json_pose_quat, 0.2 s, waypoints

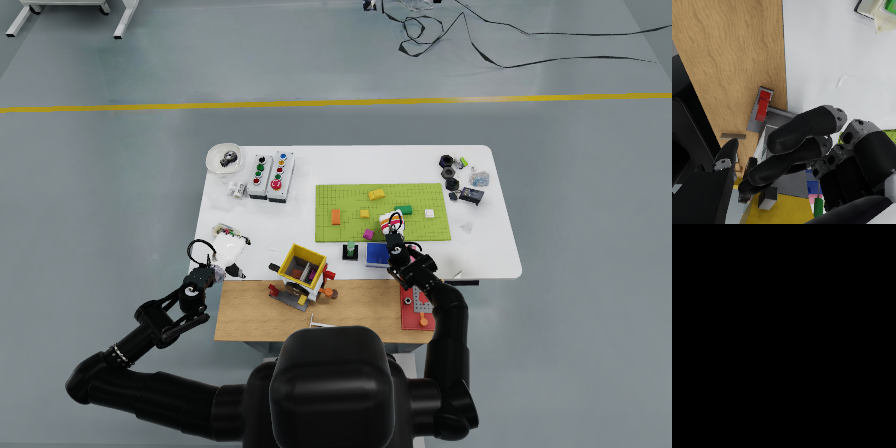R 581 -220 20, 12 21 -97, 96 24 17, 31, tips -71 110 181, -80 170 201, -69 120 145, -87 120 134, -108 124 126. L 393 248 206, -2 -35 -94, 100 -6 0, 91, tips -2 116 175, -4 226 176, 17 143 132, 32 153 122, 53 161 116. Camera 17 -17 1193, 45 -1 -89, -1 -100 0
{"right": {"position": [0.581, -0.220, 0.020], "rotation": [0.015, -0.605, -0.787, -0.120], "gripper": 0.031, "thumb": [-0.071, 0.110, 0.181], "index": [-0.080, 0.170, 0.201], "middle": [-0.069, 0.120, 0.145], "ring": [-0.087, 0.120, 0.134], "little": [-0.108, 0.124, 0.126]}, "left": {"position": [0.393, 0.248, 0.206], "rotation": [0.122, 0.717, 0.675, -0.127], "gripper": 0.091, "thumb": [-0.002, 0.116, 0.175], "index": [-0.004, 0.226, 0.176], "middle": [0.017, 0.143, 0.132], "ring": [0.032, 0.153, 0.122], "little": [0.053, 0.161, 0.116]}}

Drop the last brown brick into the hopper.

{"right": {"position": [0.581, -0.219, 0.041], "rotation": [0.016, -0.605, -0.787, -0.119], "gripper": 0.017, "thumb": [-0.071, 0.109, 0.181]}, "left": {"rotation": [0.122, 0.717, 0.675, -0.126], "gripper": 0.094, "thumb": [-0.002, 0.117, 0.175], "index": [-0.003, 0.225, 0.177]}}
